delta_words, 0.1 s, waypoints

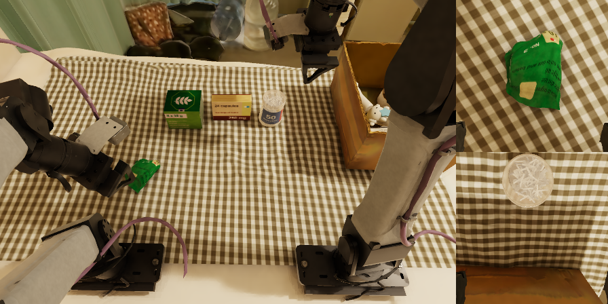R 163 349 449, -3 99 10, -4 -10 99, 89. L -245 454 246, 23 92 32, 85 -2 -53, 89. Camera 548, -1 85 53, 100 1 0

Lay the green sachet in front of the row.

R left 1 up 1 away 3 tipaway 1 tipleft 1 open 1 L right 1 up 3 away 4 tipaway 1 open 1
